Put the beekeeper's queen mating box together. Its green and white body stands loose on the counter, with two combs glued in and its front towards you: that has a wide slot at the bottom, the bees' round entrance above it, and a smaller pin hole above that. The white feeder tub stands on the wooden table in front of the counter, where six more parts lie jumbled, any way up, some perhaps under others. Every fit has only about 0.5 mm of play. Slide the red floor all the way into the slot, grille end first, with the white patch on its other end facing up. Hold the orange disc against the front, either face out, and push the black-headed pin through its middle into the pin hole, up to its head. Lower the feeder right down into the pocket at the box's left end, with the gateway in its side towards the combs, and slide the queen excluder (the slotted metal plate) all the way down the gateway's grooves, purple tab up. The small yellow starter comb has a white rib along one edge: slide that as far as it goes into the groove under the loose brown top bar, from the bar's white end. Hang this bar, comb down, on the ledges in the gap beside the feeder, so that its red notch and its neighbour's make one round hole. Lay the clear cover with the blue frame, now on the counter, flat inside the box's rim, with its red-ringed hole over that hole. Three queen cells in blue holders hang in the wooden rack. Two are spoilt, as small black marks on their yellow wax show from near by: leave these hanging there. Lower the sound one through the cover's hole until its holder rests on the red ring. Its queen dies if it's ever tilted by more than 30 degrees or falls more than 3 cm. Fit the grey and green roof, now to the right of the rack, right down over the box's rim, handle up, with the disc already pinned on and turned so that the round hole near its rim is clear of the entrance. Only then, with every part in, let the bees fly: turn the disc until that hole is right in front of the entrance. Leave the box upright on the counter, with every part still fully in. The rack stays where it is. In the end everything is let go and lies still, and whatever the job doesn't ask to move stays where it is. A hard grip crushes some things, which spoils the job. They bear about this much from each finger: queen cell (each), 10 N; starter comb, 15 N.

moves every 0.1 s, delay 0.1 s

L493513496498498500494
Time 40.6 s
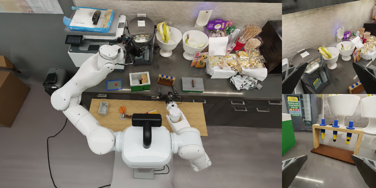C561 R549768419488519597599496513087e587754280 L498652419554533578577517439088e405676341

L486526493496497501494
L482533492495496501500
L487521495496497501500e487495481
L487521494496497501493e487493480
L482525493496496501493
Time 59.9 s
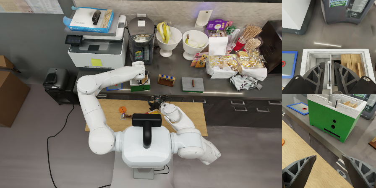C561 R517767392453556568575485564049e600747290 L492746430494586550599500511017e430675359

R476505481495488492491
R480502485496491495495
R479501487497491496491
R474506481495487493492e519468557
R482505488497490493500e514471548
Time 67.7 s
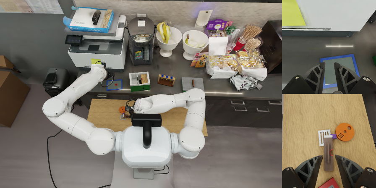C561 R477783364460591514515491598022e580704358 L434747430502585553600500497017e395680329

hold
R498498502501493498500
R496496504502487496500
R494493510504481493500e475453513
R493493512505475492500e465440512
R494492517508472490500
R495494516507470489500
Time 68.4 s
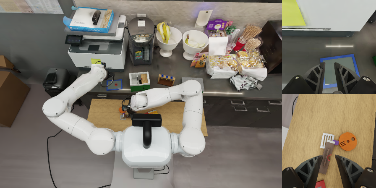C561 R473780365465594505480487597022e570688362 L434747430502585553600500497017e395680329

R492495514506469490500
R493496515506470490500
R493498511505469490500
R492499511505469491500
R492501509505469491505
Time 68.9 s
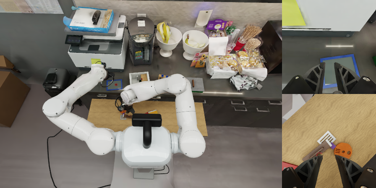C561 R469778369484599496422489562022e546671360 L434747430502585553600500497017e395680329

R492502507504468491505
R491504505504468492500e474510495
R491506504504468493500e479516497
R491512497501477496500
R493517497500485497500
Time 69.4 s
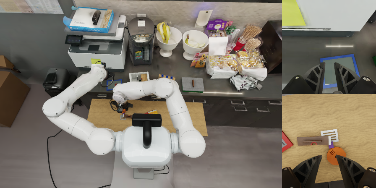C561 R465781371499600498401499510027e533674357 L434747430502585553600500497017e395680329

R498518499500493498500
R499515499e502520505
R500508500e506516505
R498503496
R498500499
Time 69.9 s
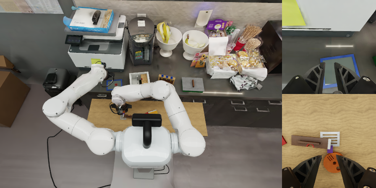C561 R465787371501600498400501504027e531680358 L434747430502585553600500497017e395680329

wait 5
R502497499499502502500
R505493497498504504500
R508489496497509505500
R509487494496512507500e532499510
R509488494495515507500e536503510
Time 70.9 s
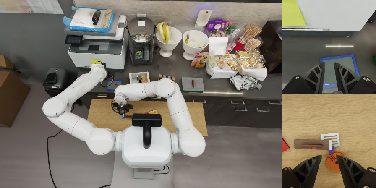C561 R467784370495600495401495514027e538679360 L434747430502585553600500497017e395680329

R508490491493518507500
R508491491493522508496
R510491492493526508500
R510493491493529507500
R509494491493531507500
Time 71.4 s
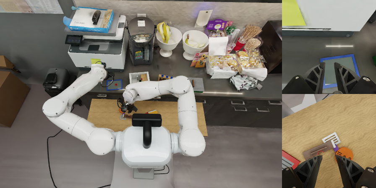C561 R472779368478597491418486555024e558681363 L434747430502585553600500497017e395680329

R508496490493532507500
R508497491494532506500
R507498491494532506500
R505498491494532506500
R504499490495532506500
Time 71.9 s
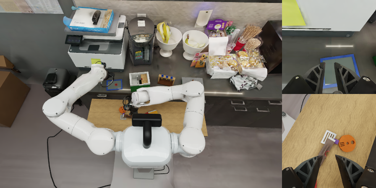C561 R476777366464593501467487594023e576693361 L434747430502585553600500497017e395680329

R503500491496532507500
R502506493497524505500
R503513497498520503500
R500515496498510501500e498507499
R497513497e494490505
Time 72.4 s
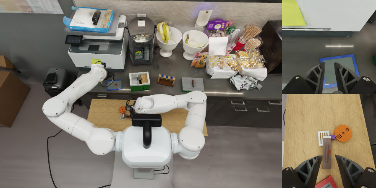C561 R477780364459590513513491599023e583709356 L434747430502585553600500497017e395680329

R499507503
R501503501
hold
hold
R499499501502493498500
R498497503504487496500
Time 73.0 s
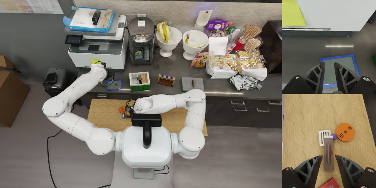C561 R477783363459590513512491599023e580705357 L434747430502585553600500496017e395680329

R498495507506480494500e480453513
R497494508507475492500e471439513
R499494513509472490500
R498496512508470489500
R497496512508470489500
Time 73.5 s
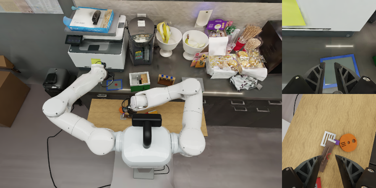C561 R474780365468595504461483591023e566682362 L434747430502585553600500496017e395680329

R496496512507470489500
R494498511506469489500
R493498512506469489500
R491499510505470489500
R489500510504470490500
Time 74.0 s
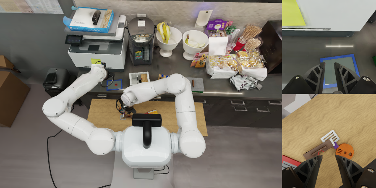C561 R470779368486599499415489551023e545670359 L434747430502585553600500496017e395680329

R488502508503469491504
R487504508503468491500e472516495
R488510506502476494500e480524499
R488517499499485497500
R495517498499493498500
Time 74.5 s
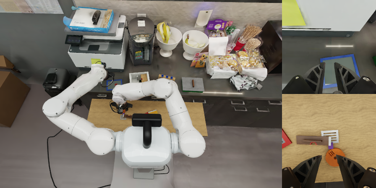C561 R465782371500600499400500507027e532673357 L434747430502585553600500496017e395680329

R499515500
R500508501e504514504
R500503499e505510504
R498500497
hold
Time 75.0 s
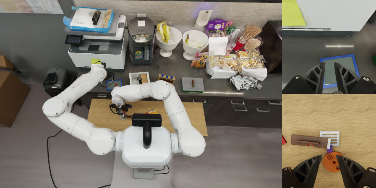C561 R464786371501600499400501503027e531679358 L434747430502585553600500496017e395680329

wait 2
R502497500499503501500
R504493500499506503500
R508487502498511505500
R510482501497516506500e534496510
R512482500497524508500e542500511
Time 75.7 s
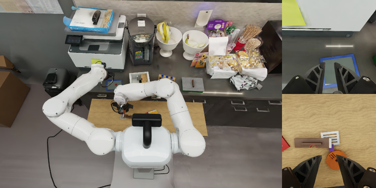C561 R467783372496600497402496517027e538678359 L434747430502585553600500496017e395680329

R512484495495529510500
R512488492494531510495
R511491491493532509495
R510495488493533509495
R509497489494534509500
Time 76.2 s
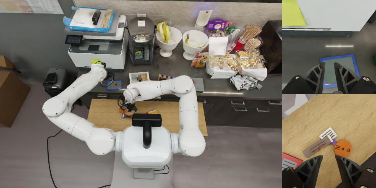C561 R473776371476597497429485569022e561681362 L434747430502585553600500496017e395680329

R508499486493533509500
R507500486493533510500
R506502486493534509500
R505503484493534509500
R502508488495526507500
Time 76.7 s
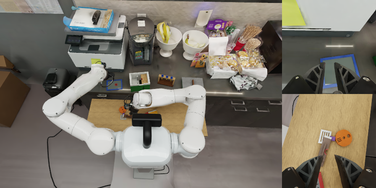C561 R477776366462592507488487599021e580700359 L434747430502585553600500496017e395680329

R502514493497523505500
R499516493498511503500
R496514495e495492504
R499508500e495483507
R503503503
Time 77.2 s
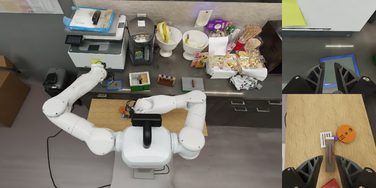C561 R477782363458590514514491599021e582709356 L434747430502585553600500496017e395680329

hold
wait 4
R498507500
R497512501501501499500
R499514500e490492505
R499512499e490485507
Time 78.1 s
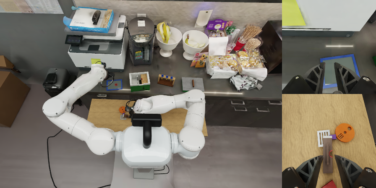C561 R476785364459590515514490598021e581707357 L434747430502585553600500496017e395680329

R501509503
R501505501
R500505500e492487505
R499506500e490485506
R501507502
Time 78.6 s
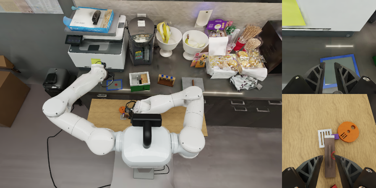C561 R475789364459590515514490598021e577702359 L434747430502585553600500496017e395680329

R500507501
R499504500500500499479
R500502499500500499479e496495502
R500501499500500500493e498495501
hold
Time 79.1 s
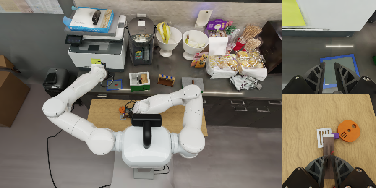C561 R475791364460590515514490598002e575700360 L434747430502585553600500496017e395680329

hold
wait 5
R502485500
R504470501
R499472505
R507480507502501502498e508478499 L511505490497499499509
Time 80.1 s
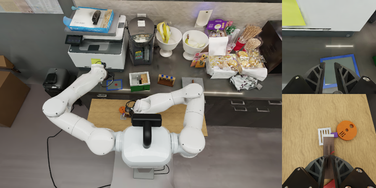C561 R477785364460591515514490599002e577696360 L434747430502585553600500496017e395680329

R517481508502503501498e516474496 L521510479494497498509
R523478512503503500498 L527512475493497498505
R513485507 L517508484496499499500
R515486507501502501498 L517508485496499500510
R522483509501503502498 L521511480494497499510
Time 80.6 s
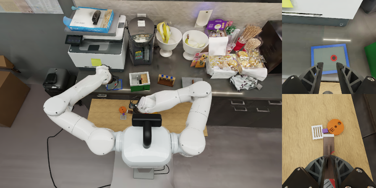C561 R485777368460590518518488598002e585687358 L443751421502589546600497501027e396680330

R527480513502504501498e526477486 L528513476494498499506
R517487507502503501498e513479491 L518509485496498500500
R517487509502503501498 L519509485496499499510
R524485510501504500498 L523511481495497499509
R528482514502504501498 L528513477494498499505
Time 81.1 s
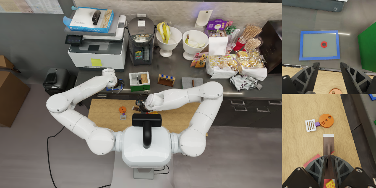C561 R498769373461589523526487596003e597679351 L454756411501593537600496508043e399680335

R517487508 L519509485496499500500
R517489509501503500498 L519509486497499500510
R523486512501505500498e517487482 L525511482496498499510
R528483515502506501498e521486477 L530513478495498499505
R518488510502503501498 L519508486497499500500
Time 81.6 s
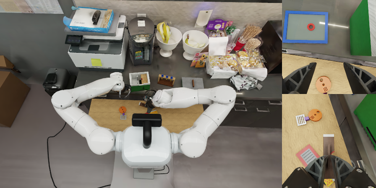C561 R511763378462588527533485593003e607675342 L466762402501595530599495514053e403680340

R517489510501503501498 L520508486497499500509
R524487512500505501498 L525510483497497499509
R529484516501506501498 L531513479496499499505
R518489511502504501498 L520509486
R517490512501504501498e508492486 L521508487498499500510e511510511
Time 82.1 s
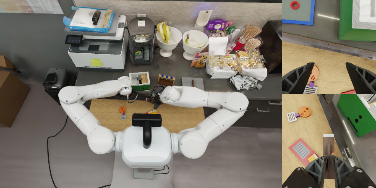C561 R521758382463588530539485591003e615673332 L476766395501597525598495517062e409681346

R524489514501505501498e510492482 L526510484497497500510e515513515
R530485519502507501498 L533513479496499499505
R519490511501504501498 L521509487
R518491513501504501498 L521508488498500500508
R525490515500506501498 L527510485498498500507
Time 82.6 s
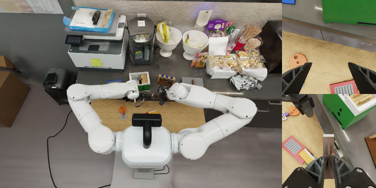C561 R532754388464587534547485587003e620672324 L487771388500598522598495520072e416685352

R530488520500507501498 L532512482497498499500
R519491513501505500498 L521508488e514513509
R519492514501505501498 L521508489499499500505e515514509
R524491516500506501498e504496489 L527511487499498500505
R531490521500508501498e503495489 L532513483498499500500
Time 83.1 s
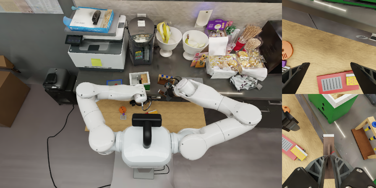C561 R546750395467587537556487582003e623674317 L501776380500598519597496525081e426691358

R519492513501505501498 L521508489
R520493514501505501498 L522508489499500499500
R526493518500506501498 L527510488499498499500
R532492522500509501498 L532512485
R519494514501506501498 L521507491
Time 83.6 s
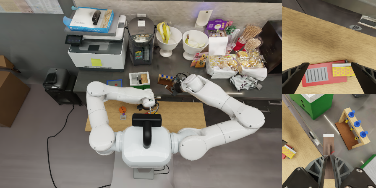C561 R557748402469587539564488576003e624673313 L512780375500599517596495527082e437695362

R518495514500505501498 L518506492499499500500e517513503
R525496518500506502498e498493500 L522508491e521515503
R531495523500508501498e498492500 L528510487
R519496514500506500498 L517506492
R518497515500506501498 L506502497
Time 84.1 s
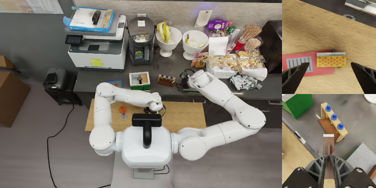C561 R570746409472587542573490568003e624672313 L523784370500599516596495528082e447700364

R524498519500507502498
R527498522500508501498
R517499514500505501498
R513500512500504501498
R514501512500504501498e495492506
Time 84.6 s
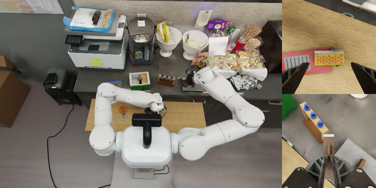C561 R581746417475586544580493559003e623671315 L524785370500599516596495528082e448701364

R513500512500504500498e495491506
R512499510500503500498
R508498508500503500498
R506500506
R505499506501501500498
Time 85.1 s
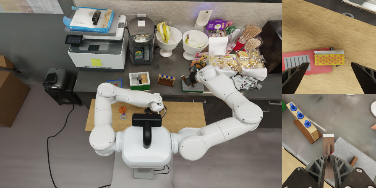C561 R586747421477587545583493555003e622669317 L524785370500599516596495528082e448701364

R505499507501502501498
R505499506e496494504
R505499506500501500498e495492505
R504497504
R500497503
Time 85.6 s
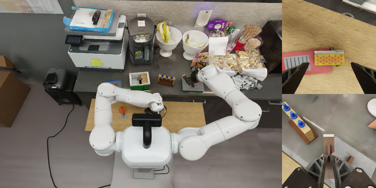C561 R589748423478587545585494553003e621668318 L524785370500599516596495528082e448701364

R498497502
R499497502
R499497502
R499497502
R499497502
R499498501
R499498501
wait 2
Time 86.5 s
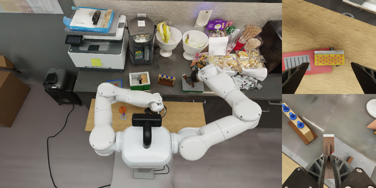C561 R589747423478586545585494553002e621668319 L524785370500599516596495528082e448701364

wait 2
L500507501500499501500
L499513502
L499514501499499501500
L500512500
L501509500
L500506500
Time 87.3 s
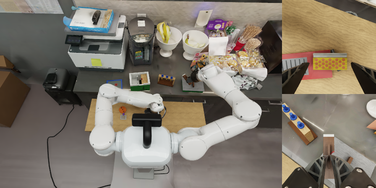C561 R589747423478586545585494553002e621668319 L523790370498599516595497530082e450703364

L500505501
L500507500
L500508500
L500507500
L500504500500499500495
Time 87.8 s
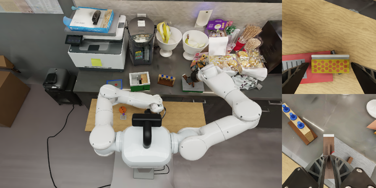C561 R589747423478586545585494553002e621668319 L523793371498599516595497530082e450705363

L500501500500500500495
L501500500500500500494
L500500500500500500494
L500500500500500500494
L500500500500500500494
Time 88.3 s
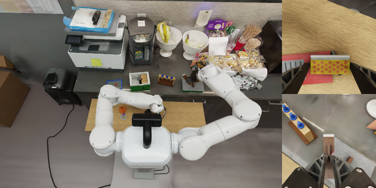C561 R589747423478586545585494553002e621668319 L523794371498599516595497531073e450705363

L500500500500500500494
L500500500500500500494
L500500500500500500495
L500500500500500500495
L500500500500500500507
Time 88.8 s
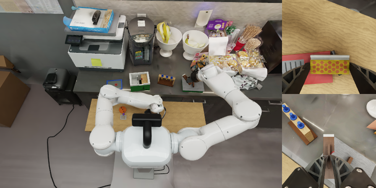C561 R589747423478586545585494553002e621668319 L523794371498599516595497531070e450705363

hold
hold
hold
L498486500501501499500
L496471501
L497474503
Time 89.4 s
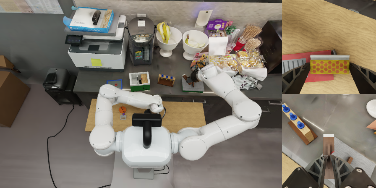C561 R589747423478586545585494553002e621668318 L523790370499599516595497530070e449704363

R496501485501496500498 L490481506504504497500
R492502471502491499498 L481483506507508496500
R490504464501489500498 L476483508508508496500
R488504464501489500498 L475485509508508496500
R488504465501490500498 L474486510508508496500
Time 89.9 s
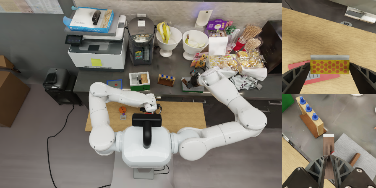C561 R586747413474586545577491563002e625673309 L516781373507597525598488518070e437697362

R486503465501489500498 L473487510508507496500
R483503467501490500498 L474487510509507496500
R480503468501490500498 L474488510510507496500
R478503469501490500498 L474489510510507496500
R475503471500491501498 L474490510509506496500
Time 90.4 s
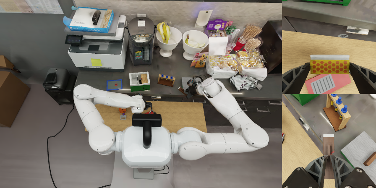C561 R578749396467585540564489576002e629687296 L504774378519590539598479500070e418691354

R473503473500492501498 L474490511509506496500
R474502475500492500498 L474490511510506497500
R471504476499492500498 L475491511510505497500
R470504479499493500498 L476492511510505497500
R470506479498494500498 L475492511510505497500
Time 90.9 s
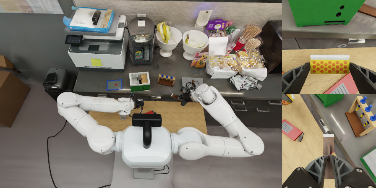C561 R563750382461585535552489585002e629694292 L492769385533579552595473481070e400689337

R468506483498495500498 L476493511510505497500
R466506486498496500498 L476493512511504497500
R468506487498496500498 L476494512511504497500
R468508490497497500498e492462530 L477495512510504498500
R466508494496499500498e488466537 L476496514510503498500
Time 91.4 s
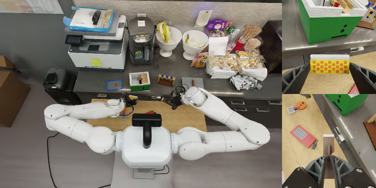C561 R545752377457585529547493588002e627679302 L482765391543565563590473465070e390689321

R465507495496499500498 L477496514511504498500
R466506498497499500498 L477497514511504499500
R465505501497500501498 L478498514511503499500
R466505503497501501498 L479498514511503499500
R466506505497501501498 L479499513511504499500
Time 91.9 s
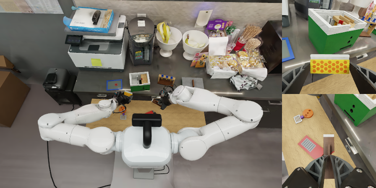C561 R529754377456586525547499588002e619666320 L474762398551550570586478453070e387691311

R466505507497502501498 L479499514512504500500
R467505508497503501498 L480500514511504500500
R467504510497503501498e476504531 L482501514511504500500
R467504511496503501498e476507530 L481501515511504500500
R466504511496503502498 L483502514511505501500
